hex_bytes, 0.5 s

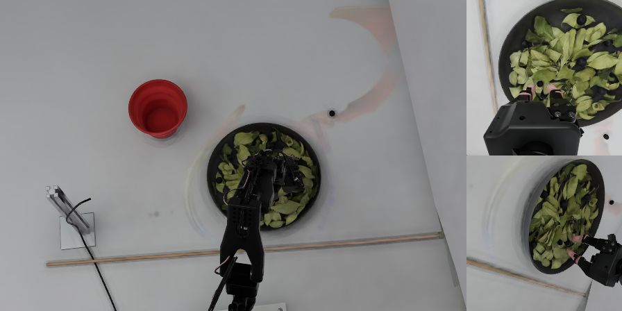R 68 1299 395, 11 99 -4, -18 6 98, 18. Camera 1358, 0 94 34, 100 0 0

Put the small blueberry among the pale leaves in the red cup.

7E27E08B086181A806D98
